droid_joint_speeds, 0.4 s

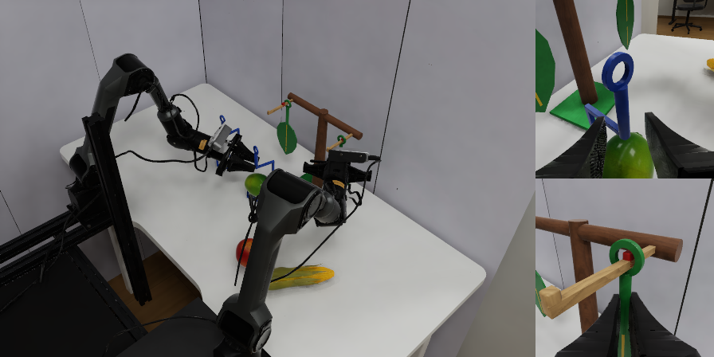R joints 10 111 -54 -31 -55 16, 482 -121 226, 81 58 -5, 58 -81 0, 8. L joints -6 119 -42 58 -66 -15, 378 96 118, 50 -83 -25, -86 -52 1, 34. Camera -341 -748 1080, 50 54 -68, 74 -68 0

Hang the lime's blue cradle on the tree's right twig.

[0.01, -0.02, 0.03, 0.02, 0.01, -0.02, 1.00, -0.01, 0.00, 0.00, -0.02, 0.00, 0.00, 0.67]
